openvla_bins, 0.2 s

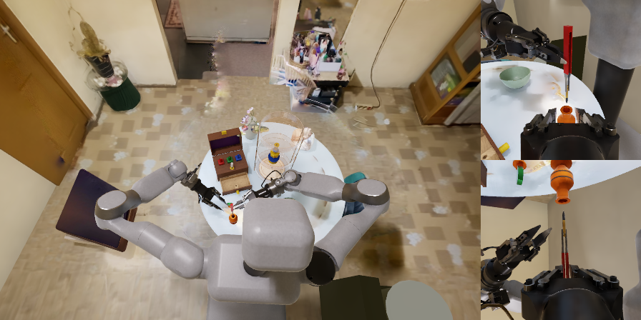R -30 223 1160, -90 43 -2, 39 80 -45, 11. L -79 234 1238, 75 63 19, -53 75 -40, 33. Camera 1331, 0 -48 -88

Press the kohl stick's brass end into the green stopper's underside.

128 128 128 128 128 128 13 139 135 125 127 126 128 88
